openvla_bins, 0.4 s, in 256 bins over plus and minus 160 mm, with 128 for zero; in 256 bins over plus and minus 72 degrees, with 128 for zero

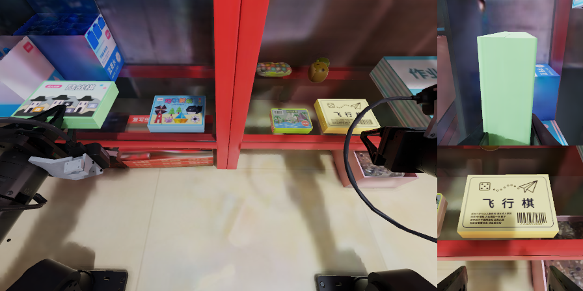R 317 -17 358, 1 -34 94, 100 2 -1, 60. L -264 -48 318, 11 -82 56, -1 57 82, 26. Camera 375, 0 -52 -85

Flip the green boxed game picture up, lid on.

128 128 128 128 128 128 155 127 128 128 128 128 128 31
